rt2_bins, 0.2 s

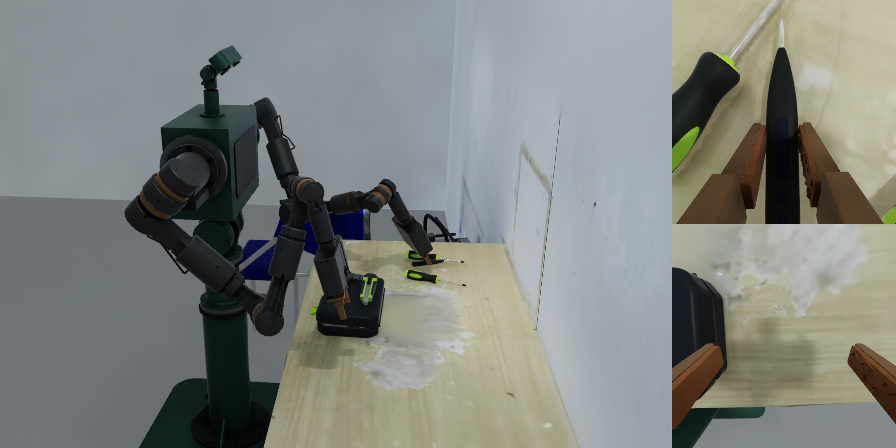R 390 -372 136, 25 0 -97, 0 -100 0, 71. L 591 170 31, 44 21 -87, 40 -92 -2, 17. Camera 519 -1773 848, -10 93 -34, 99 11 0

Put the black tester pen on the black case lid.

0 128 128 128 128 128 128 0 127 129 161 129 129 127 255
